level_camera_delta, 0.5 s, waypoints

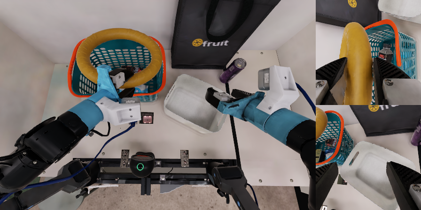R 190 379 145, -27 70 66, 95 29 9, 77. L -88 386 182, 38 58 72, -3 79 -62, 38. Camera 692, 0 96 27, 100 0 0

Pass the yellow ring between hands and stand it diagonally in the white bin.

R444501541485497528499 L534506463536527505462
